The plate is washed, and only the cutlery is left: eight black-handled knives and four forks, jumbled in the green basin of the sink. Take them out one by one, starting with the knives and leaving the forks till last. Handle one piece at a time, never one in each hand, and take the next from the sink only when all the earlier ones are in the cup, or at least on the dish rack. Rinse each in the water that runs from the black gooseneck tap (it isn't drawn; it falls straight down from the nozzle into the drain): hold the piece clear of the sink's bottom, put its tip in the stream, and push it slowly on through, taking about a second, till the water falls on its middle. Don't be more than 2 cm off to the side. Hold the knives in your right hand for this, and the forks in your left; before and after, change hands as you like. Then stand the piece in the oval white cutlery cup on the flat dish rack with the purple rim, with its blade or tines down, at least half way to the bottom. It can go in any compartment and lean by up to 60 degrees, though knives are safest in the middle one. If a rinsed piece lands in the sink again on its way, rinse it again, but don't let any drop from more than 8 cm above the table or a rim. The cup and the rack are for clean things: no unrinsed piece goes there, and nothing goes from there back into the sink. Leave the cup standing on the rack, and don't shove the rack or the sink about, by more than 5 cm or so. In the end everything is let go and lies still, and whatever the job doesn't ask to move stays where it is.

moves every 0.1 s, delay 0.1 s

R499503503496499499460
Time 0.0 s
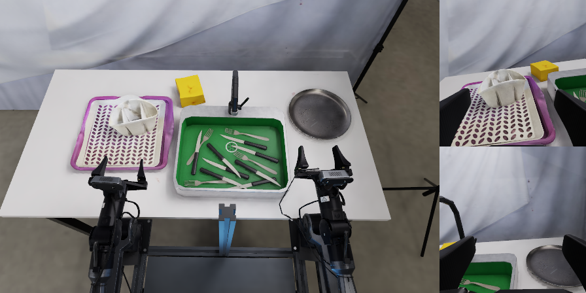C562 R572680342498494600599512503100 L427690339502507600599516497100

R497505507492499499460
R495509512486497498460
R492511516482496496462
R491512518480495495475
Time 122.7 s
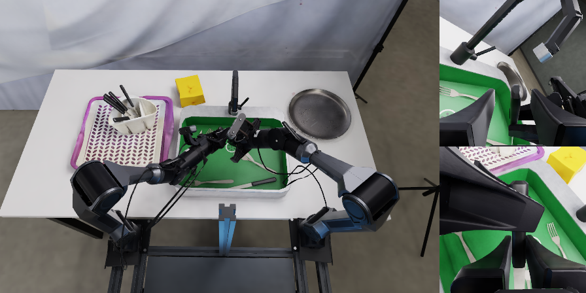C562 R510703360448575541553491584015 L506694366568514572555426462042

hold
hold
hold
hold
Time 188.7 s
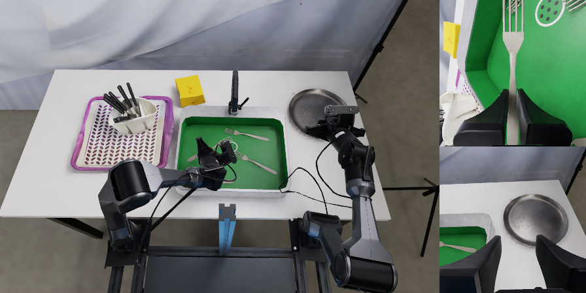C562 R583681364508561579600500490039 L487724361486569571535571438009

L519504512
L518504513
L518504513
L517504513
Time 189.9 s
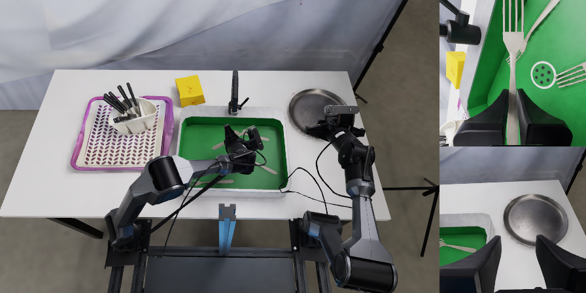C562 R583681364508561579600500490039 L509724373485569571535571438009

L502504505
L500504504
L500504504
L493500509499502506492
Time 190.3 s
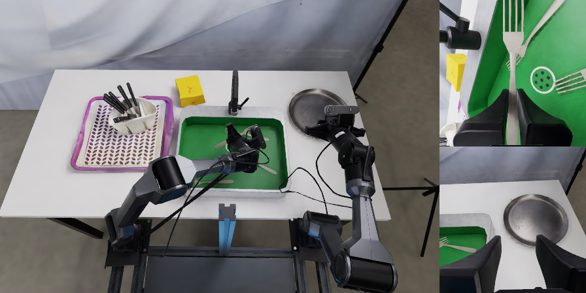C562 R583681364508561579600500490039 L511724374485569571534571438009

L486497514498504510492
L475492519497506516492
L468488521496508518492
L464484520496509519492
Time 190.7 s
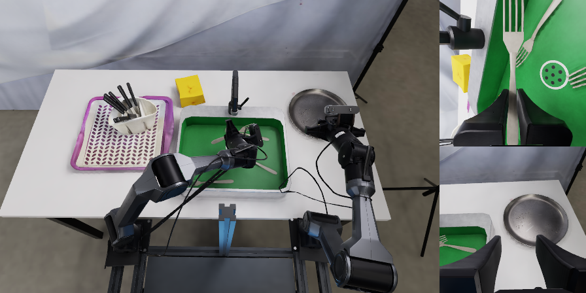C562 R583681364508561579600500490039 L506722377481569570523573435009

L461483518496509520492
L459485516496509521492
L458486515496510521492
L458485516496510520492
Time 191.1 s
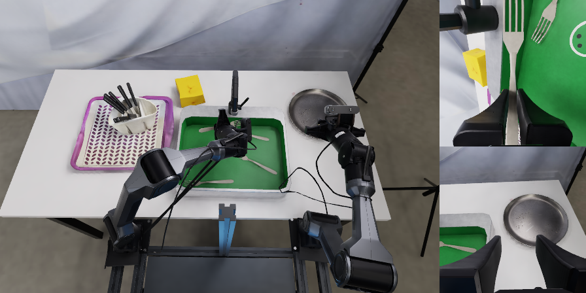C562 R583681364508561579600500490039 L493715383473567569500572430009

L458484516496509520492
L459483516496508519492
L459483516496508518492
L458483516496507517492
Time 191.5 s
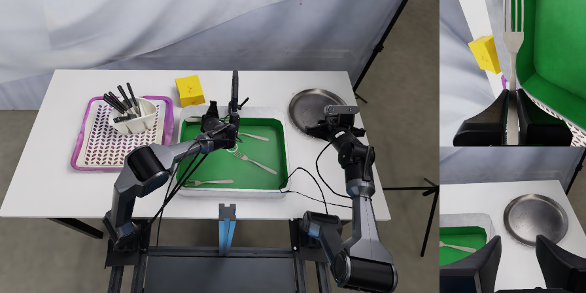C562 R583681364508561579600500490039 L482710387468565569483567428009

L458484516496507517492
L459484516497506516492
L460484516497506516492
L461484516497506515492
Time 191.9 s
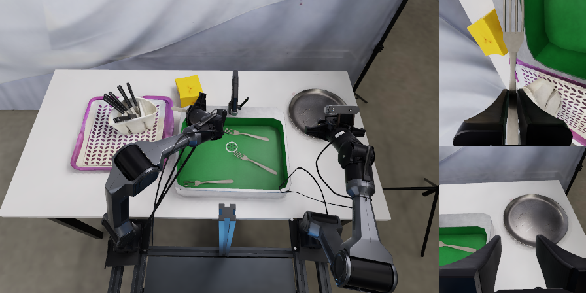C562 R583681364508561579600500490039 L467703393461562568467560427009

L461484517497506515492
L461484517497506515492
L462484517498507515492
L462484516497507516492
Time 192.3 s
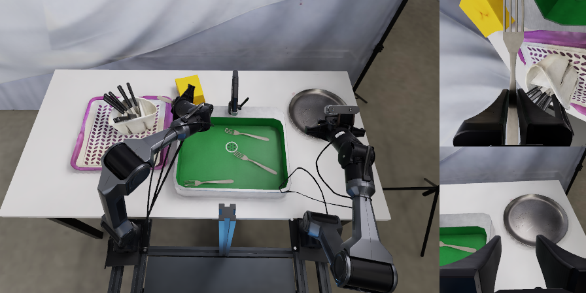C562 R583681364508561579600500490039 L455697398455558568456552427009

L462484516497507516492
L462484515497506516492
L462484515497506516492
L462484514497506517492
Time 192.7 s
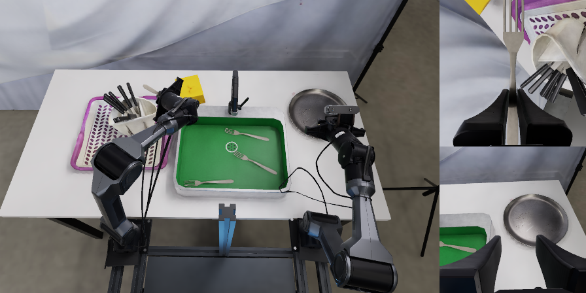C562 R583681364508561579600500490039 L442690402450552569445543428009

L462484514496507517492
L462485514496507518492
L462486514495506518492
L466490512495506517492
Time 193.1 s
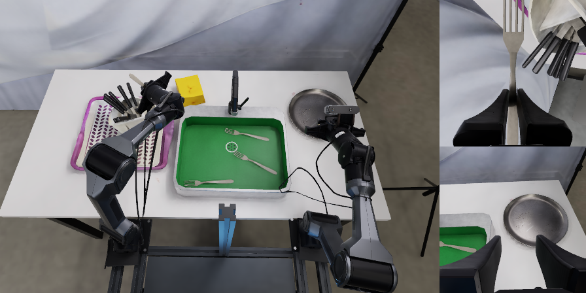C562 R583681364508561579600500490039 L431685406445546570437532429009

L470493510495505516492
L476500508496505514492
L480505507496504513492
L486512506496504511492
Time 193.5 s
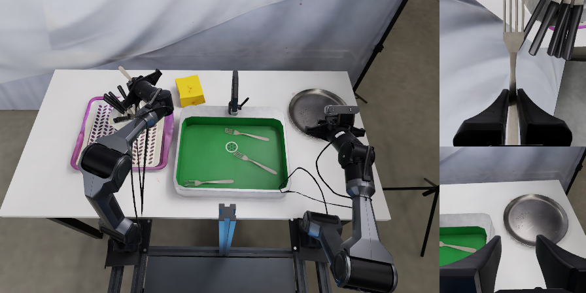C562 R583681364508561579600500490039 L421682409441540570431519431009

L490517505496503509492
L497527503497503506492
L501534502497502504492
L504538501498502502492
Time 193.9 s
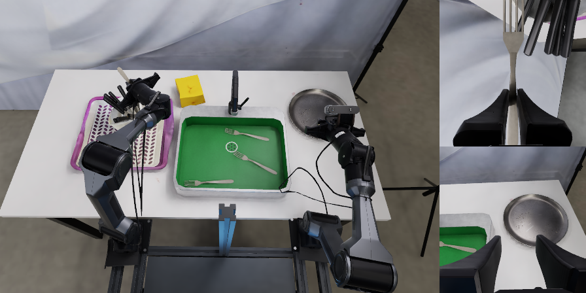C562 R583681364508561579600500490039 L418686410439537570428513432009

L506537500498502502492
L507533500
L506523500498502501492
L504519500
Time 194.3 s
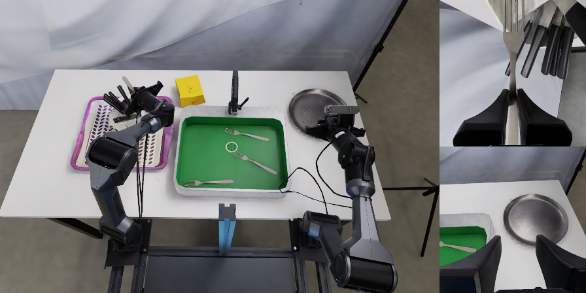C562 R583681364508561579600500490039 L419696409439537570428512431009

L503518499
L503519499498502502492
L503518499498502503492
L503517499498502503492
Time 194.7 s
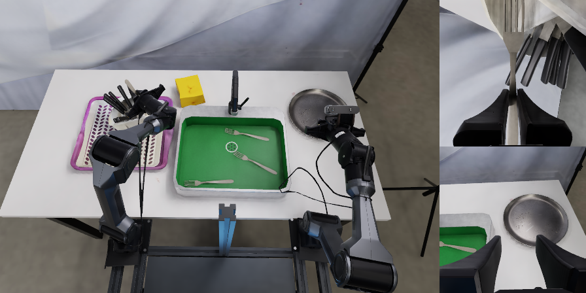C562 R583681364508561579600500490039 L420700409440538570428513432009

L503515499498501502492
L502515498
L501514498498501502492
L500511498498501503492
